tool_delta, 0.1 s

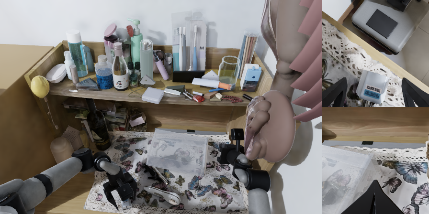R 266 674 540, -22 45 87, 97 18 16, 0. L -115 766 347, 29 85 -45, -84 0 -54, 65. Camera 803, 1 65 76, 100 -2 0

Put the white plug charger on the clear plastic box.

R500500500 L498500504501500500501
